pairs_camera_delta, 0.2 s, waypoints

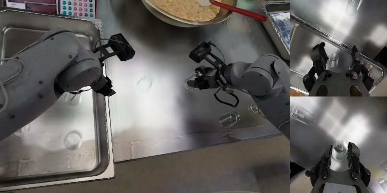R 169 -60 802, -58 -1 82, 66 -59 46, 47. L -120 -43 666, 8 9 99, 61 79 -12, 77. Camera 704, 26 -39 -88

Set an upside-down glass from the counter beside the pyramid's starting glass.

R: position x=-30 y=+0 z=-8 rotation rx=+1.6 ry=-2.4 rz=-5.2 grip=-6 | L: position x=-22 y=+2 z=-10 rotation rx=+0.1 ry=-0.7 rz=-0.3 grip=+1
